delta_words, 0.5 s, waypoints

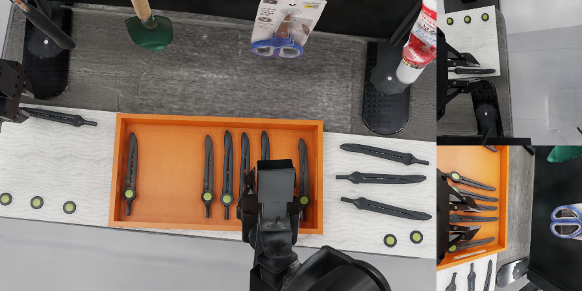R 75 899 137, 2 72 70, 100 -1 -2, 29. L -310 886 256, 1 100 7, 17 -7 98, 25. Camera 950, 0 98 21, 100 0 0

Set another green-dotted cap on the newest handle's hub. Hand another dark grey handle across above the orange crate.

R right 49 up 37 near 22 tipnear 12 ccw 15 tipright 6 open 1 L right 0 close 1
